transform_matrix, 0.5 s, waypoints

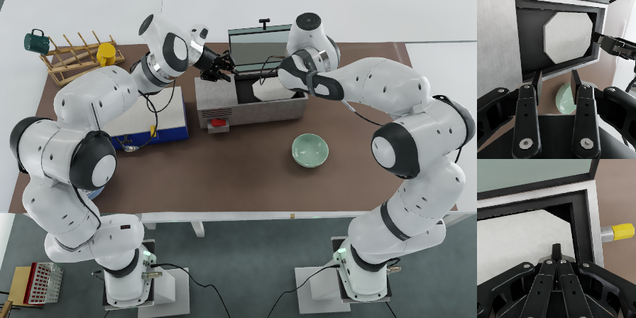R 590 -185 149, 19 0 -98, -6 -100 -1, 0. L 548 32 239, 8 -68 -73, 10 -72 68, 36. Camera -230 27 1163, 44 -1 -90, -2 -100 0
right matrix: 0.979 -0.061 0.193 0.590 -0.062 -0.998 0.000 -0.185 0.193 -0.012 -0.981 0.149; gripper: 0.000
left matrix: 0.992 0.099 0.080 0.548 0.127 -0.724 -0.678 0.032 -0.009 0.682 -0.731 0.239; gripper: 0.036

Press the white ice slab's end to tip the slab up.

right matrix: 0.974 -0.071 0.215 0.591 -0.069 -0.997 -0.016 -0.189 0.215 0.000 -0.977 0.149
left matrix: 0.995 0.068 0.074 0.572 0.101 -0.662 -0.743 -0.026 -0.002 0.747 -0.665 0.234
